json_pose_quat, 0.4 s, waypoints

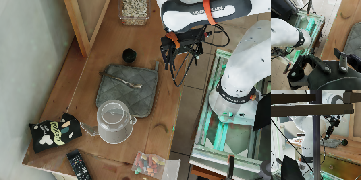R 197 9 108, -36 27 -90, 88 41 -23, 74. Camera 172 698 1122, 14 -47 -87, -96 -29 0
{"arm": {"position": [0.197, 0.009, 0.108], "rotation": [0.228, -0.544, -0.807, -0.012], "gripper": 0.074}}

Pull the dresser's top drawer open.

{"arm": {"position": [0.156, -0.063, 0.078], "rotation": [0.323, -0.759, -0.565, -0.031], "gripper": 0.048}}
